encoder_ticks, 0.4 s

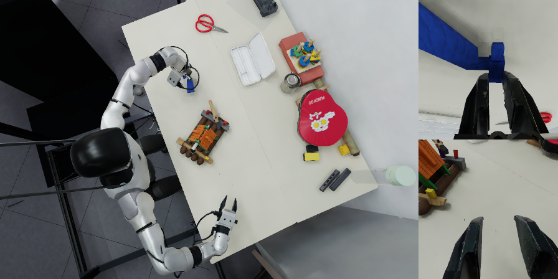R joints -39 -92 77 14 86 -33 50, 293 -248 120, 59 72 -37, 78 -63 0, 31. L joints -82 64 -94 56 52 -58 -19, 338 343 43, 22 17 -96, -44 90 6, 13. Camera 240 -160 1040, 7 17 -98, 93 -37 0
1599,1001,2924,2206,3031,1673,2622,31,1111,2777,981,2691,2641,1386,1829,13

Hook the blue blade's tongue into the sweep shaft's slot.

1599,1001,2924,2206,3031,1673,2622,31,1108,2775,985,2697,2640,1382,1839,0
